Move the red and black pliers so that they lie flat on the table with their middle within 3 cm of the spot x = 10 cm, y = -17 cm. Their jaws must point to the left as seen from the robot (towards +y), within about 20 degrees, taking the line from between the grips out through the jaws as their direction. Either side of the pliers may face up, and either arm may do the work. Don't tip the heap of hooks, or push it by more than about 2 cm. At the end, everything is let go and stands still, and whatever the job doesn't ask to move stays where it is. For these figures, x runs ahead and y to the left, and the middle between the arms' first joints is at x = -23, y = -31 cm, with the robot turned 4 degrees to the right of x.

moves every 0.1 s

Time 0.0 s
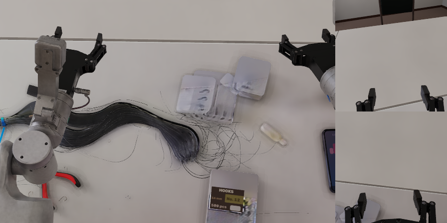C573 R562716348486558580599503516071e582707222 L457716351517526595598501482070e440711210

L498503494495506501500
L496505488491513502500
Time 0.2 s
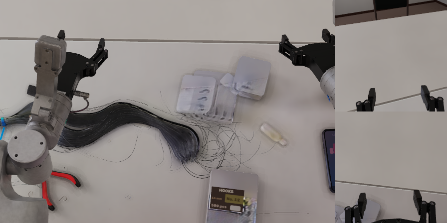C573 R562716348486558580599503516071e582707222 L458718349524532592597500475070e437710210

L491502488491514504500
L491503488491514504500
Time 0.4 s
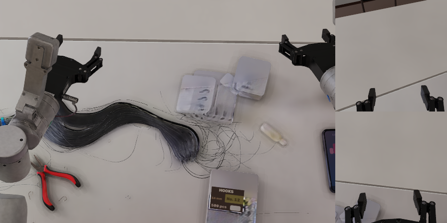C573 R562716348486558580599503516071e582707222 L457719346530537588594501467070e431708210

L492503488491515504500
L490504488490514505500
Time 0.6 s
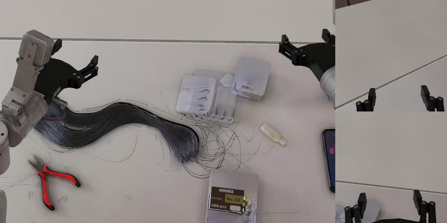C573 R562716348486558580599503516071e582707222 L456720343541546579589500454070e422704213

L491504488491514506500
L494505488492515507500
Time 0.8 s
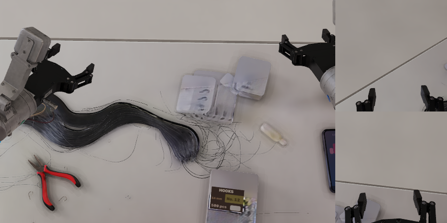C573 R562716348486558580599503516071e582707222 L455721341546551573585500447070e417701215

L493507488492515507500
L493506488492515507500
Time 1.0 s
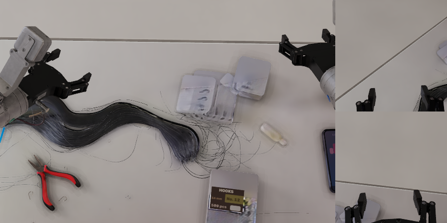C573 R562716348486558580599503516071e582707222 L454723338551558564578501437070e411697218

L492506488492515508500
L492506488493515508500
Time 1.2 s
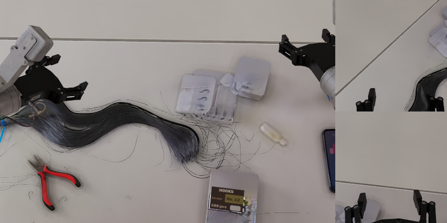C573 R562716348486558580599503516071e582707222 L453724334555565552568500427070e405690222

L492506488494515508500
L492506487494515509500
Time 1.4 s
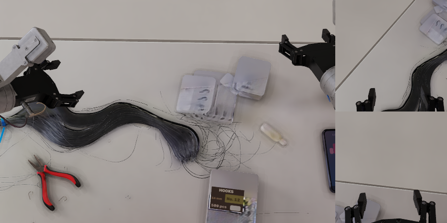C573 R562716348486558580599503516071e582707222 L452726331557570544561500421070e402687224

L492506487494515509500
L493506488495515509500
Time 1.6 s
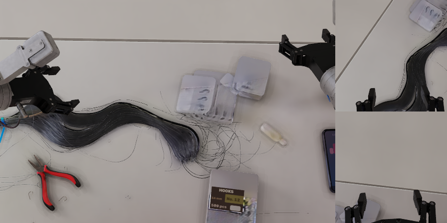C573 R562716348486558580599503516071e582707222 L450727328556575534552500414070e400683228

L493507488496515509500
L493507488496516509500e491477516
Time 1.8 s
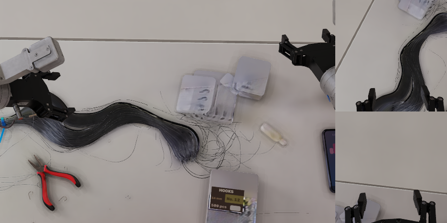C573 R562716348486558580599503516071e582707222 L449729324554581523539500408070e398678232

L492507488497516509500e491475515
L490507487497516510500
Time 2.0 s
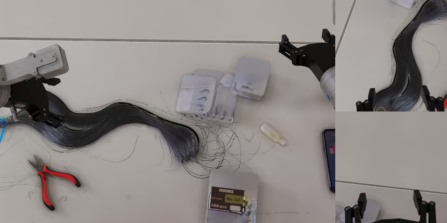C573 R562716348486558580599503516071e582707222 L448731322552584517530501405070e397674234

L492507486497516510500
L494507487498515509500
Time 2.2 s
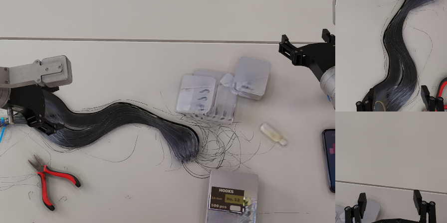C573 R562716348486558580599503516071e582707222 L446732319547588509518500402070e397672236

L495507487499516509500e496483509
L495508487500516509500e494480509
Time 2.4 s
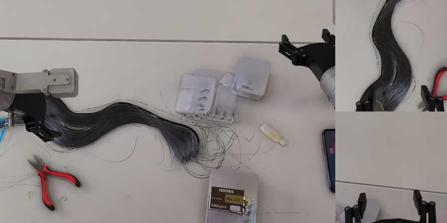C573 R562716348486558580599503516071e582707222 L445734316543590502506500400070e396670238

L491508488501516510500
L493508486501517509500
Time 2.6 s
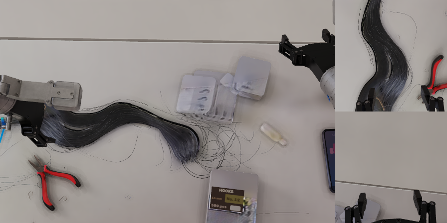C573 R562716348486558580599503516071e582707222 L443737312535594498491501400070e395666240

L494508485501517508500
L492508486501516509500
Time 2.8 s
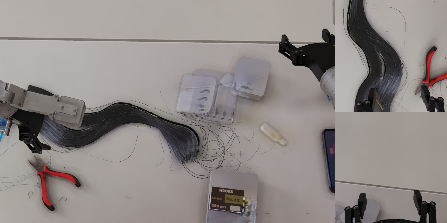C573 R562716348486558580599503516071e582707222 L442738309528596495479501402070e395664240

L493509486501516508500
L493509485502517508500
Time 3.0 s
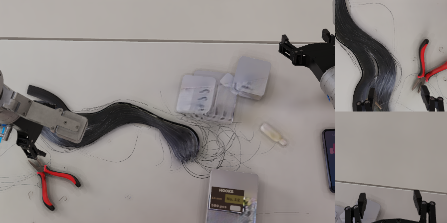C573 R562716348486558580599503516071e582707222 L440740306522597493467500405070e394662240

L493509484503517507500e495486499
L494509484503518507500e494485499
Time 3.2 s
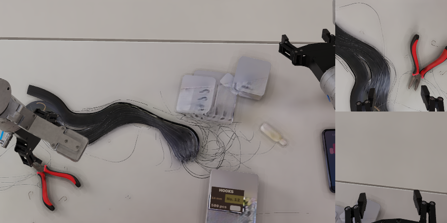C573 R562716348486558580599503516071e582707222 L439743303516598493455500411070e393660240

L492508486503516506500
L496508489502514504500
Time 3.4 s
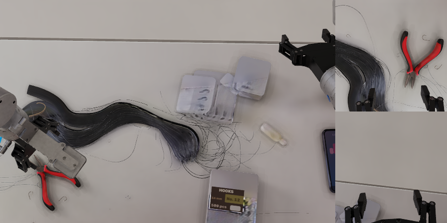C573 R562716348486558580599503516071e582707222 L438744301512599493447501415070e392658239

L496507490502511504500
L499504494501505502500e498490501
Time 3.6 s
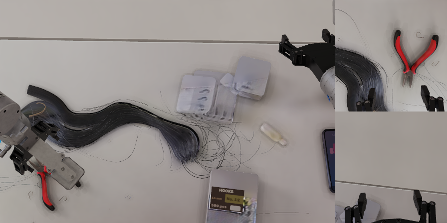C573 R562716348486558580599503516071e582707222 L437746299508599494440500420070e392657239

L498503494500504501500e498488501
L496502496501506501500
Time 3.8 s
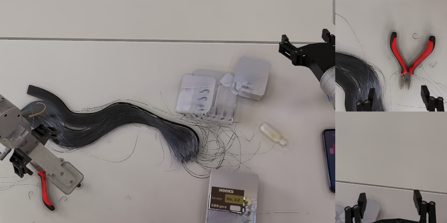C573 R562716348486558580599503516071e582707222 L436746298507600494437500422070e391655239

L497504495501507501500
L497504494501507501500
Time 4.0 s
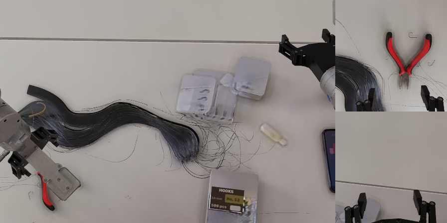C573 R562716348486558580599503516071e582707222 L436747297506600495433500425070e391655239

L498504494501506501500
L498504494501505501500e498491501
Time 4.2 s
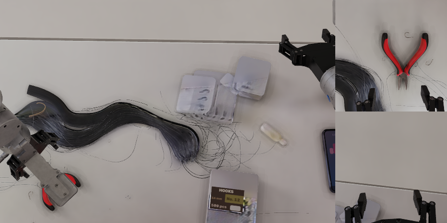C573 R562716348486558580599503516071e582707222 L435748296505600495430500428070e390654238

L500503496e499492502
hold
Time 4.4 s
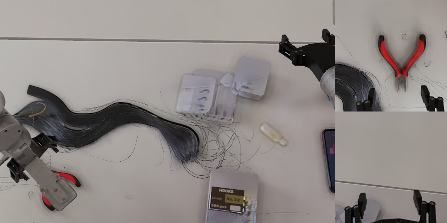C573 R562716348486558580599503516071e582707222 L435748295505600495429500429070e390653238

hold
hold
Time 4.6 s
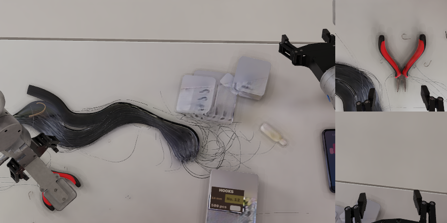C573 R562716348486558580599503516071e582707222 L435748295505600495429500429070e390653238

L502509494500501500485
L503517488500502500485
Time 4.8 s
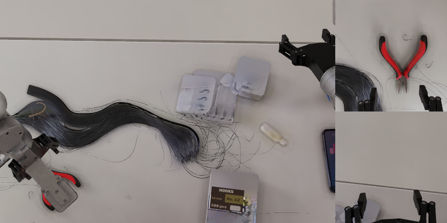C573 R562716348486558580599503516071e582707222 L436750294505600496429501430061e390653238

L502519484499503500490
L501512490
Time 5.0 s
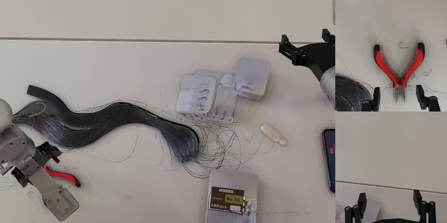C573 R562716348486558580599503516071e582707222 L436753292505600496427501431056e390654238

L500510495
L500512497
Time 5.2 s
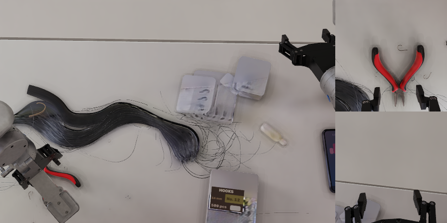C573 R562716348486558580599503516071e582707222 L436755291505600496427501432056e390654238

L500512497e503499506
L500510497e502498506
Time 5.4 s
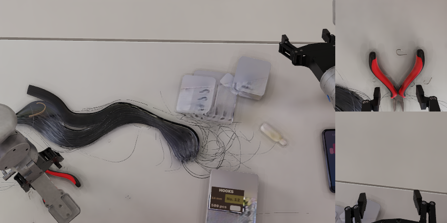C573 R562716348486558580599503516071e582707222 L436758290505600495427500432056e391654238

L500507500
L500504500
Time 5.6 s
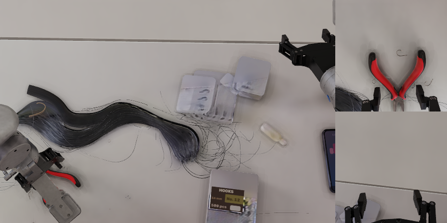C573 R562716348486558580599503516071e582707222 L436758290505600495427501432056e391654239

L500505500
L500508499
